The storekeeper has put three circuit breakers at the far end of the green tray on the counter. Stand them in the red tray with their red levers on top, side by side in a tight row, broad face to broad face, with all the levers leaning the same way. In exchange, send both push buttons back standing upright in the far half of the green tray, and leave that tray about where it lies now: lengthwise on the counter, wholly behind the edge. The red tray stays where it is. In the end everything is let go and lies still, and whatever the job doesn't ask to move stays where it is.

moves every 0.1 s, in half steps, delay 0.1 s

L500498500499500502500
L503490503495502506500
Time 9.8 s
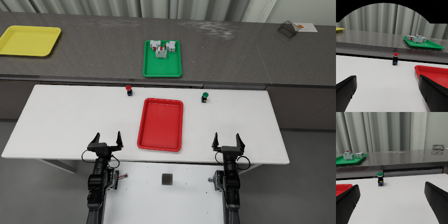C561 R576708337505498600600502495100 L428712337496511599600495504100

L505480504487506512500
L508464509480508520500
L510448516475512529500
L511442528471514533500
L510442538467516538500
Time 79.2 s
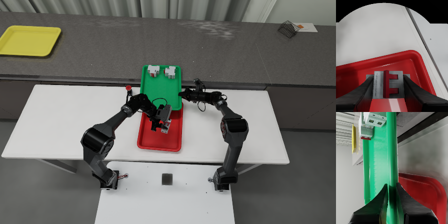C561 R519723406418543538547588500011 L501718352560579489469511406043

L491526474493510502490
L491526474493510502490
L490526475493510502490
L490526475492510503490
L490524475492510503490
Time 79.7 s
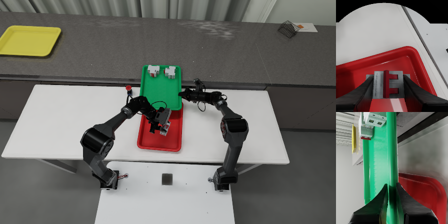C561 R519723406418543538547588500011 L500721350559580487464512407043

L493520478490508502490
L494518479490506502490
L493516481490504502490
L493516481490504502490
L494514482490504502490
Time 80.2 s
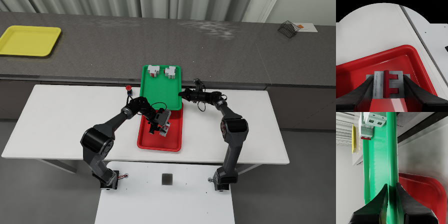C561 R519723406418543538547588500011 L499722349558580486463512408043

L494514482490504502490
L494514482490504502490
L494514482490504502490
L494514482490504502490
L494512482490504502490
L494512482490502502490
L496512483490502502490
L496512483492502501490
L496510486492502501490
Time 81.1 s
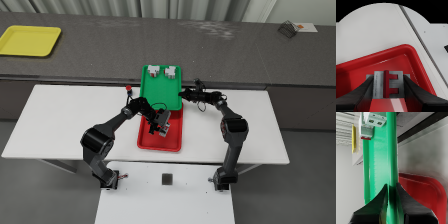C561 R519723406418543538547588500011 L499723349558580486462511408043

L496510486492504501490
L496508489493502502490
L496508489493502502490
L496508489493502502490
L496508489493502502490
L496508489493502502490
L496508489493502502490
L496508489493502502490
L496508489493502502490
L496508489493502502490
L496506489493502502490
L497506492
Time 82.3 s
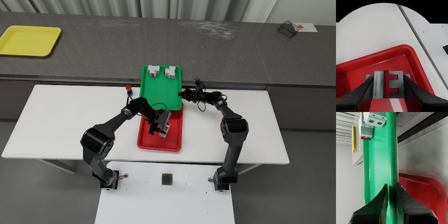C561 R519723406418543538547588500011 L499723348558580484461510408043

L498506496
L498506496
L500506497
L500506497
L500506497
L498506499
L500506497
L498504499
L498504499
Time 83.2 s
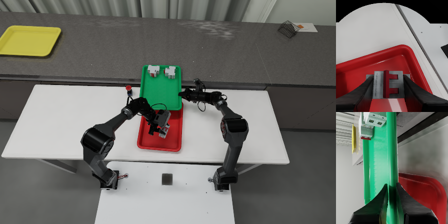C561 R519723406418543538547588500011 L499723348558580483461509408043

L500504497
L498504499
L498504499
L498504499
L498504499
L494516489499506502490
L489526482497510503490
L486532480497514503490
L487526484499512502490
L489522488499510502490
L491518489499510502490
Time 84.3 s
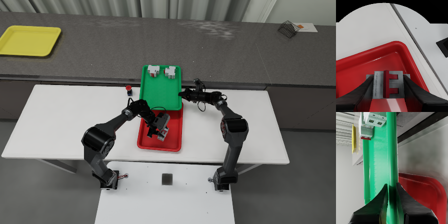C561 R519723406418543538547588500011 L497728344555581479456507411043

L492518491499508502490
L491518489499508502490
L491518489497508503490
L491518489497508503490
L491514492499506502490
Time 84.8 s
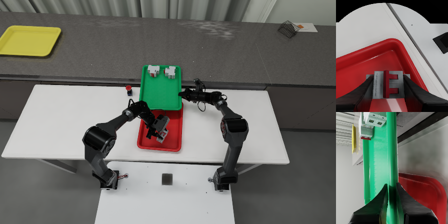C561 R519723406418543538547588500011 L496730343554581476452506412043

L492510493
L494506495
L495504496
L494504498
L494504498
L494504498
L495504496
L495504496
L497502497
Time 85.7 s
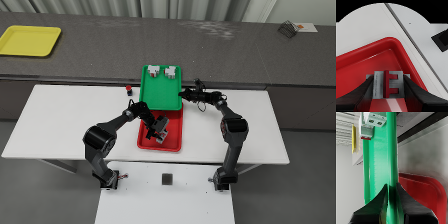C561 R519723406418543538547588500011 L495731342553581475451505413043

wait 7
L498514506496504502490
L497524510493506502490
L498522511494506500490
L501516514496506499490
L502512513496504499490
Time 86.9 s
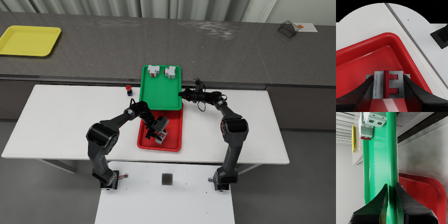C561 R519723406418543538547588500011 L495736344552580470448501414043

L502510510496504499490
L503508505496504499490
L503506500
L503506497
L503508497
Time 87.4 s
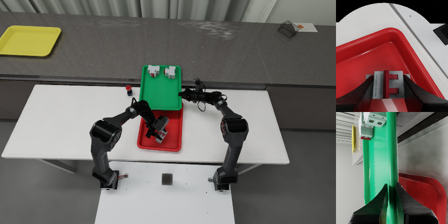C561 R519723406418543538547588500011 L495738345551580469447501415043

L503508497
L501506496
L500506497
L500506497
L500506497
L501506496
L501506496
L500506497
L500506497
L500506497
L500506497
L500506497
L500506497
L500506497499500502525
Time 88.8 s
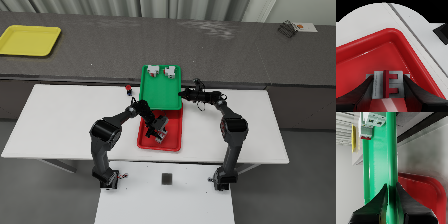C561 R519723406418543538547588500011 L495738345552579468447501415043

L498506499499500502525
L498504499499500502521
hold
hold
hold
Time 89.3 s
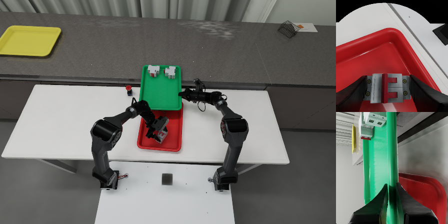C561 R519723406418543538547588500011 L495739345552579467447500415067

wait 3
L489488506507496501500
L481476513513492500500
L473462519517490502500
L470450522521488500500
L476434522521482500500
L482426518520476501500
L485432524512466505500
